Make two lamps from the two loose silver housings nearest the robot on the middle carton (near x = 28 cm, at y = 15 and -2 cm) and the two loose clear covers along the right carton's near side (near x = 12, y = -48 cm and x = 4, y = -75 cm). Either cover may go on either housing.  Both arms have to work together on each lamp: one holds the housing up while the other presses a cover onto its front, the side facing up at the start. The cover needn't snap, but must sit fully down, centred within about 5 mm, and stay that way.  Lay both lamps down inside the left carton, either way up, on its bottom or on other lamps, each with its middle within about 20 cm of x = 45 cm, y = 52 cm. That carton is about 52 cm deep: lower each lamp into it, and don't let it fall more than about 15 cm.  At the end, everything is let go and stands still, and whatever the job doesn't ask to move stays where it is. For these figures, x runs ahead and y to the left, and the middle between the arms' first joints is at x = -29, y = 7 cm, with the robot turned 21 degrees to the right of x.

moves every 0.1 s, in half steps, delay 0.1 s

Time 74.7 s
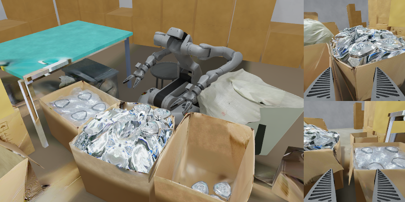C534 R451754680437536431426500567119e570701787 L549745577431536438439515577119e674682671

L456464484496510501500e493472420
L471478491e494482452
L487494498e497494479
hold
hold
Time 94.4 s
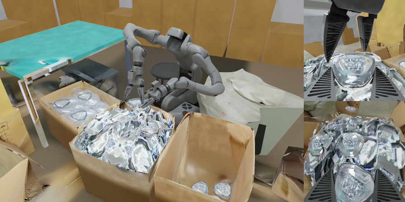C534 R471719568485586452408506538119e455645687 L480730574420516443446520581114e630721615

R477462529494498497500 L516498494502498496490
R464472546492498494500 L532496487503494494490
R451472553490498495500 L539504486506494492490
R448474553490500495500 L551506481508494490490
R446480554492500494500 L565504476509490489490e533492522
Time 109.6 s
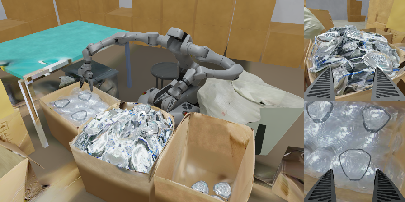C534 R349777702483595474412498547119e436681748 L520739579430547447439498579119e661687629

L464504538494508505500
L470498530494508505500
L470500530494508505500
L471502531496508504500
L476500521496506504500
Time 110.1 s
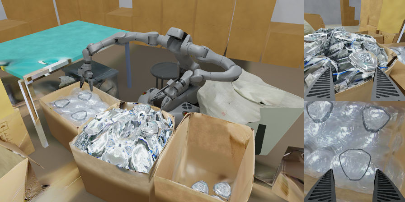C534 R349777702483595474412498547119e436681748 L511742589424542451445499584119e657689624

L481500515497504503500
L487500509e493522498
L490498507496502501500e498526504
L490494504
L490498509499502501500
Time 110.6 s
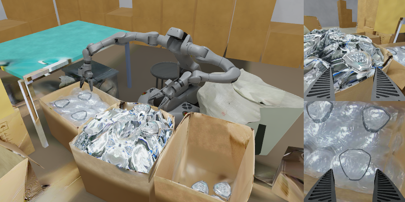C534 R349777702483595474412498547119e436681748 L507743593422540452448500585119e654692622

L490496507497502503500e500516506
L490496507e502520509
L493498507499502501500
L496494504
L500498503
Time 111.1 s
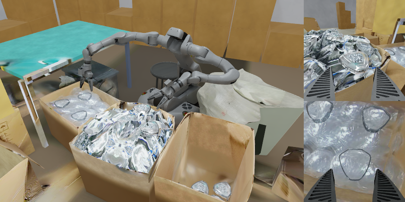C534 R349777702483595474412498547119e436681748 L505743594420538453449500586119e653695622

hold
hold
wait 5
R500504500501502501500 L497502500
R500508500501504501500 L493504498499498501500
R504514499499508499500 L488506495497496506500
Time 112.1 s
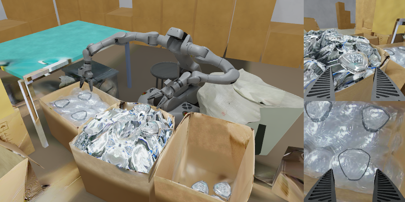C534 R349777702482595475412496548119e437681749 L505744595420538453450500586119e653697622

R507520499499512499500 L482502486494494508500e483546502
R508524500499512499500 L478498482494492508500e480562507
R508524500500512497500 L477494480492490510500
R506524500500510497500 L471492477491488511500
R504524496500508500500 L469492477492488512500
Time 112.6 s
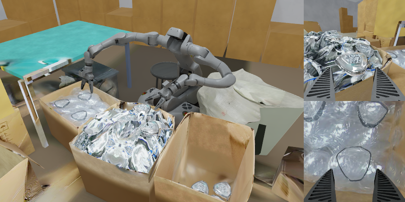C534 R350783702481595476417497555119e437683749 L500746595420531448445501584119e649707623

R503524497 L467490473492492510500
R506526497 L466496471495494507500e470560524
R500500500 L500500500500500500500
R500500500 L500500500
L500506500
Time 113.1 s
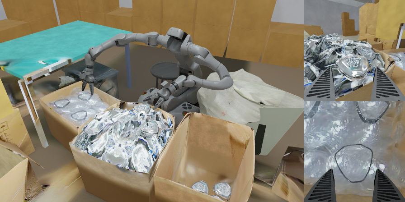C534 R350787702480595477418497558119e437685749 L498745594421527445444502583119e646713623

L500502494
L500500494
hold
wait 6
R500502500 L496500498
R500506497 L493500495
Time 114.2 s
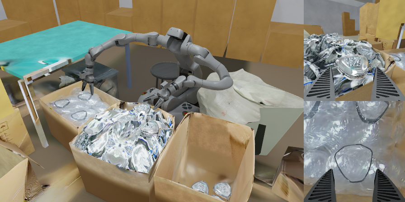C534 R350787702480595477418497558119e437685749 L498745594421527445443502582119e645714624

R500510497 L488500489
R500514494 L484504488e489528512
R499514493 L479506486500500500500e485538519
R499512493 L478502482500496503500
R500500500 L500500500500500500500
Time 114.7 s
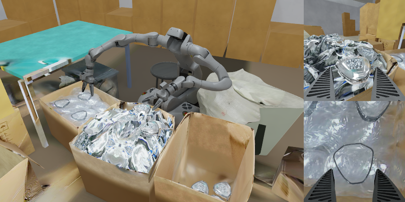C534 R350790702480595477419497558119e437686748 L496746592421527445443502582119e644716624

R500500500 L500500500500500500500
L498512513
L496506504
hold
hold
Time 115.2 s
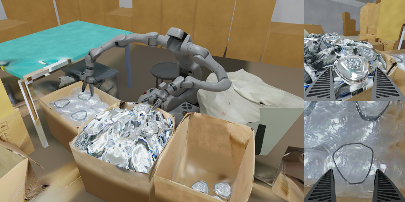C534 R350790702480595477419497558119e437686748 L495746592421527445443501582119e642717623

hold
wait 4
Le494482476
Le485464454
L499496496e482452444
L500496494e478450442
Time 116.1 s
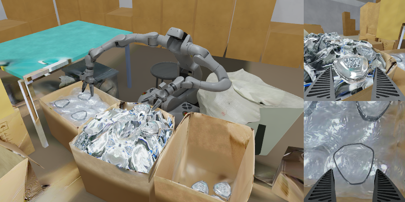C534 R350790702480595477419497558119e437686748 L495747593421527445443501582119e641714619

L503498494e478456452
L505500493
L506506495
L507508499
L504506499
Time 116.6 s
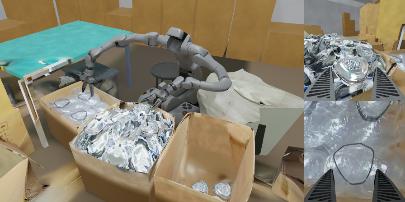C534 R350790702480595477419497558119e437686748 L494746592421527445443502582119e638709613

hold
hold
hold
hold
hold
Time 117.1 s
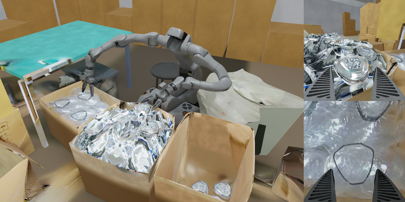C534 R350790702480595477419497558119e437686748 L495746592421527445443501582119e638708612

hold
L500500500497504500500
L499500501494510500500
L499500501492514500500
L499500499492514500500e522474507
L497504500494510500500e520500519
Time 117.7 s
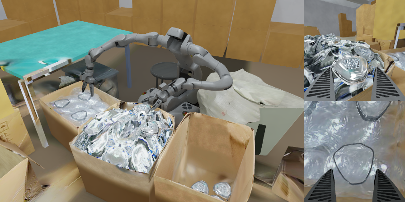C534 R350790702480595477419497558119e437686748 L494745592418525449448504586119e639703610

L501520510
L495516507
L491508502
L489502499
L487500501e503524516
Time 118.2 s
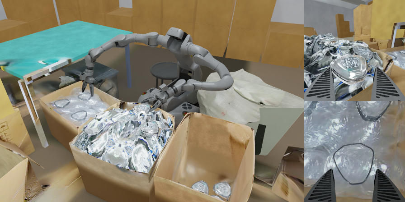C534 R350790702480595477419497558119e437686748 L493748592416525451451504587119e641705613

L489500499497504500500e503522516
L490504498
L490506498
L489502499
L489500499
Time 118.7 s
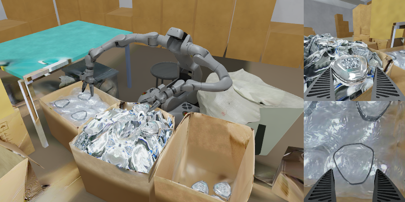C534 R350790702480595477419497558119e437686748 L490748592416525452452505587119e641709615

L487502498
L487502498
L487500498
L487500498500500500500
L487500498
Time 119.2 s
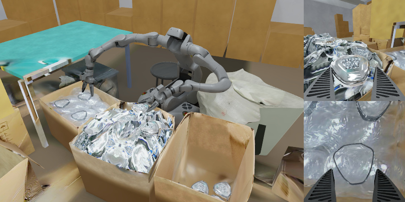C534 R350790702480595477419497558119e437686748 L488749592416525452452505587119e639713616

L487502498
L487504498
L490502498
L496500498
hold
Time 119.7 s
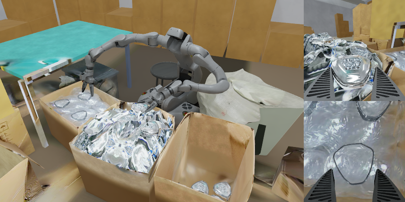C534 R350790702480595477419497558119e437686748 L485749591416525452451504587119e637715616

hold
hold
R499504499 L499502496500500500500
R499506496 L499504496501500501500
R499508493 L499504493503498503500
R498508491 L499504490504496504500
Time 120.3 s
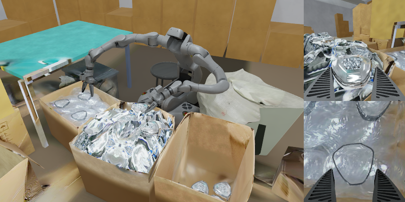C534 R350791702480595477418496558119e437687747 L485750591416525452451504587119e636716616

R498508489 L499504493
R498506486 L495502494
R498504486 L492500494
R498502486 L492498494
R496500487 L492500494
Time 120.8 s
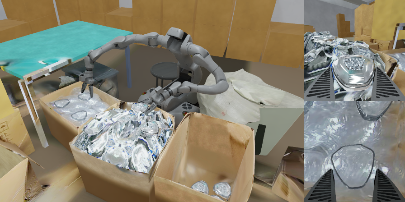C534 R349793701480595478418496558119e437688744 L484751589416524451450501586119e636717617

R496500487 L492502497
R499500490 L494502497
R502500493
R500498494
R500498494
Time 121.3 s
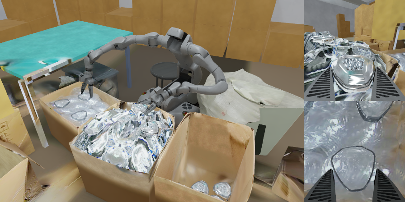C534 R348793700480595477418496558119e437689742 L483751588416524451450501586119e635718616

R500498494
R502498496
hold
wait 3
R500500500500500500479 L500500500501498501460
R500500500500500500479 L500500500501498501460
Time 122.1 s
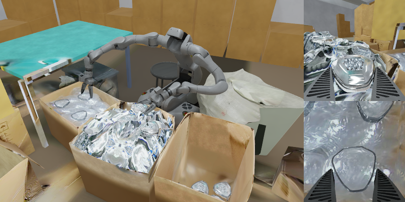C534 R348793699480595477418497558116e437689742 L483751588416524451450501587119e635718616

R500500500500500500486 L501500501500500500460
R500500500500500500486 L501500501500500500460
R500500500500500500486 L500500500500500500460
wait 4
R500486500 L500494500
R500472500 L500488500
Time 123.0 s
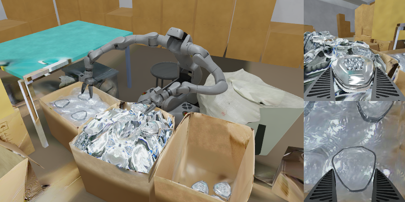C534 R348793699480595477418497558113e437688742 L483751588416524451450501586118e635718616

R500450503 L500476500
R501434504 L500466500
R500440503 L499470501
R510444491500502500490 L497472500
R525444483497504500490 L497470497497500500490
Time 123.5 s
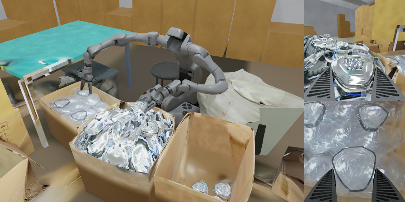C534 R350780697480595476419497558113e436682746 L483746588416524451449501586118e635717615

R527450479 L496472496
R533460473494504500490 L495480494493500501490
R543468461493504498490 L493482493490500501490e495514507
R552472459493504498490 L495484491490498501490e494516508
R532482476 L497492494494498500490
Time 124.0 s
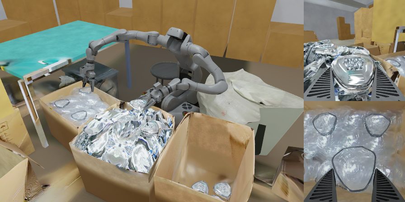C534 R358770689480594472421501561113e437677753 L482740587416521449449505586118e634717615

R531484478496502498490 L496494493493500501490
R541480465494504497490 L493490490490500501490
R550476457493504498490 L492488491490498501490
R532484476 L493488493493498501490e493514507
R532484476497502500490 L496490490490498501490
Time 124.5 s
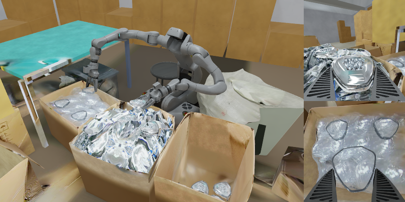C534 R368764680480593468422505563113e439676758 L481739586417518447449511585118e632719615

R543478464496504498490 L495492488490500501490
R551474454493502498490 L492494491490500501490
R531484475 L493488493493500501490
R528482472496502501490 L493488493493500501490
R539476460494504500490 L493488490490498501490
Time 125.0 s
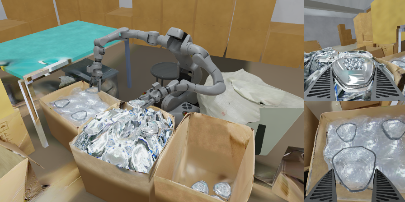C534 R378760672481592465424508564112e440676760 L480737584417514446448517584118e631721615

R548472452492504500490 L492490491489498502490e491514505
R529482469494504500490 L495490491491500502490
R530484470496504501490 L495492494493500501490
R542480463494504500490 L493490493490498501490
R551476454493502498490 L493488490490498501490
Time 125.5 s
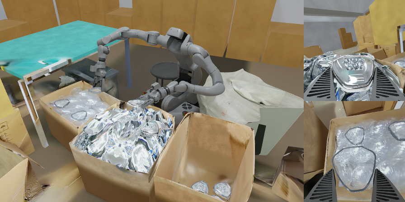C534 R389754662480590461426512566112e441675762 L478735582417509444447523582118e629722616

R528486472 L496490490493500501490
R530484470496502501490 L495490491493500501490
R543480461494504500490 L492488491490500501490
R551476454492504500490 L491486490487498501490
R530486470494504500490 L493488493491500502490
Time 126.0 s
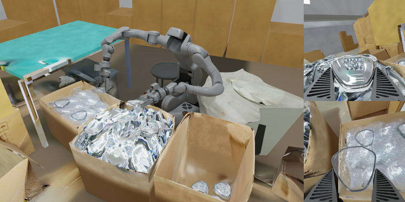C534 R399749653480588457428516567112e441675763 L477734580418505443447530579118e628723615

R531486469496504498490 L495488491493500501490
R543480461494504500490 L495486491490498501490e493508504
R553476452492504500490 L492488491489498502490e491510505
R534484469 L493496495493500501490
R531484469496502498490 L495490494493500501490
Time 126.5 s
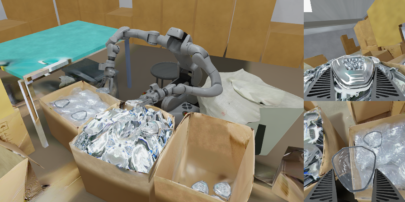C534 R409743644479586453431521569112e441675763 L476732579419500442445535576118e626724615

R543480458494502500490 L493486493490500501490
R553476452494504500490 L492486491489500502490
R536486468 L492488494493500501490
R534484466494502500490e492504485 L492490494493500501490
R545480460493502498490e492504483 L493488493490500501490
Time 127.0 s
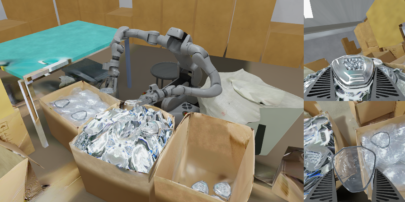C534 R418738634477583450433524570112e440673760 L474730577419495442445540573118e624724614

R558488456494502497490 L492488491489500502490
R537492469 L493488495493500501490
R537486467496502498490 L493490495493500501490
R545480460493504498490 L493488493490500501490
R553476452492504500490 L493488493490498501490
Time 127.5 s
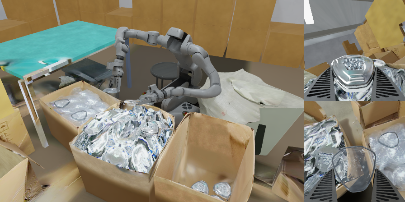C534 R429733626477581446435528570112e438673756 L473728575419491442445545570118e623725613

R536486468 L493490495493500501490
R537486467496502498490 L496492496
R546480458496504498490e491472463 L497492497496500501490
R556476452493504498490e488466454 L497492497
R534470464493502501490 L497494497496500501490
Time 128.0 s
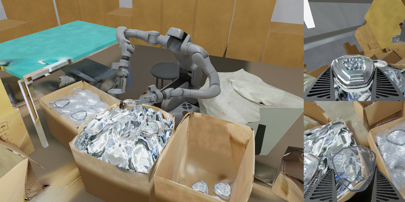C534 R440729616477579444438533571112e436670748 L472727574419488442444548567118e621725613

R536478465494502500490 L497494500
R545480460494502500490 L497494500
R555474450493502501490 L499494499
R538486468e498464462 L499494499
R540488467496502498490e502458460 L500496500
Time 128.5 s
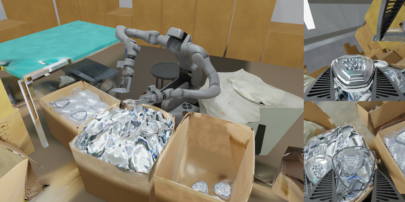C534 R450723607475576440440536571112e434665737 L472727574419487442444549567118e621725613

R544466453492504500490
R554468449492502500490
R538482468
R538488468494502500490e509464457
R543482458494504500490e514458441
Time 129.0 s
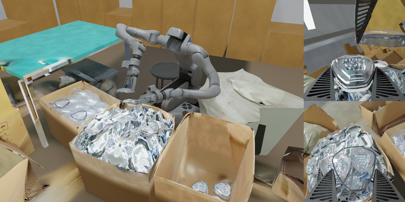C534 R460718598474573437442541571112e435658726 L472727574419487442444549567118e621725613

R551468449493504501490
R534480466
R527496470497502500490
R524502467496502498490e515482460
R527504467e516482461
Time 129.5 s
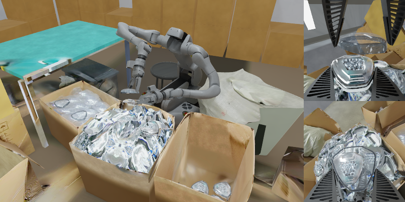C534 R469714589473571435444544571112e438652714 L472727574419486442444549567118e621725613

R515498475496500501490
R508506479
R502512482
R501516483
R501512486e506496486
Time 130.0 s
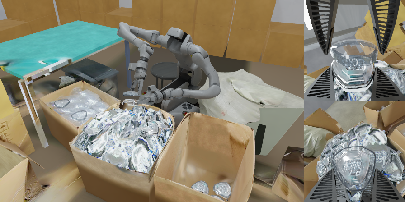C534 R472716584473570434445545570112e440650708 L472727574419486442444549567118e621725613

R501510489e508494488
R499504490
R498506491
R498510491
R498514491
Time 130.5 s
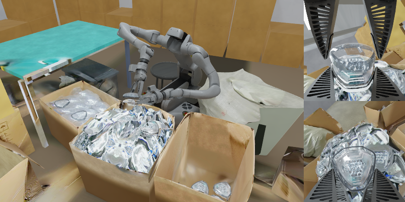C534 R472718582473569433444545570112e441650706 L472727574419486442444549567118e621725613

R499510493
R499504496
hold
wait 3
R499502496
R500506494
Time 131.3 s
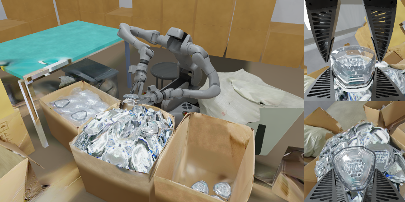C534 R472719581473570433445545570112e441651705 L472726574419486442444549567118e621725613

R502510493497502500490
R502512493
R503514492
R503512492499500501490
R500510492
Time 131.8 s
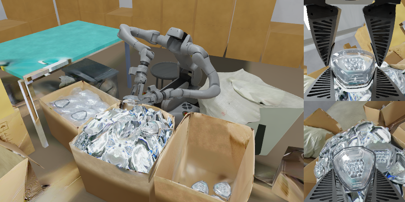C534 R472722579472569433445546570112e442652703 L472726574419486442444549567118e621725613

R502510493
R499506496
R500508494
R499508493
R497506494
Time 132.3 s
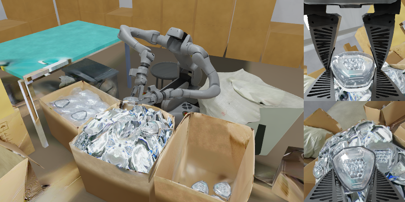C534 R473724578472568432445546570112e442654702 L472727574420487442444549566117e621725613

R499506496
R497506494 L497496503
R497504497 L498494504
R497502497 L497494506
R496502498 L497492506
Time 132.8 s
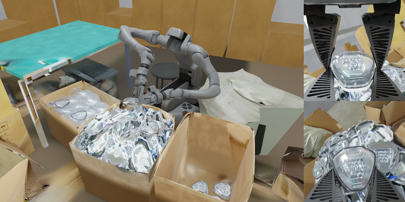C534 R473725577472568432445546569112e442654701 L472728573420487442444550566117e621725613

R496502498 L498492507
R496502498 L497492508
R497502500 L497492508
R497502500 L497492508
R496502498 L497492508
R497502500500500500514 L497492508
R497500500500500500509 L497492508
R496496504500500500507 L497492508
R498490507 L497494508
R499476517 L497494506
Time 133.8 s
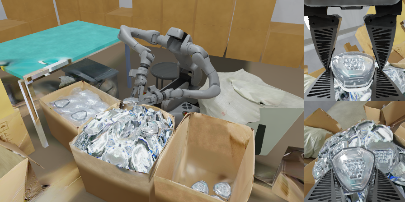C534 R472724577472568432445547569118e442654702 L472727573420487442444550566117e621725613

R500464527 L498498504
R502464526
R500472521
R501484513
R501494507
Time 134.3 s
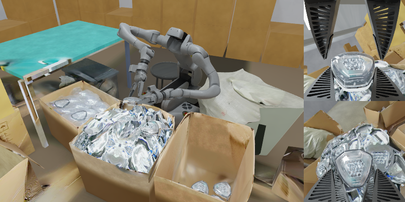C534 R472718582472568432445547569118e441651706 L472726574420486442444549566117e621725613

R503500503
hold
hold
R503500503
hold
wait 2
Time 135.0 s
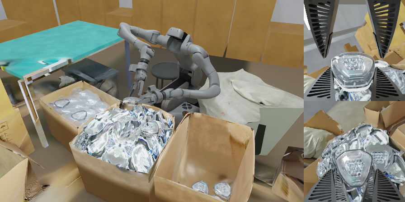C534 R472717582472568432445546569118e441650706 L472726574420486442444549566117e621725613

hold
R497498500500500500460
R493496498500500500460
R487492498500500500460
R483488496500500500460
R482486495500500500460
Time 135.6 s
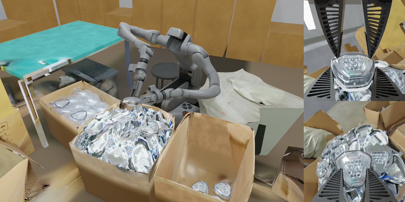C534 R471717582472568433445546569054e441650707 L472726574420486442444549566117e621725613

R481486493499500499460
R481486493497500500474
R481486493499500501494
R485488495
R488490495
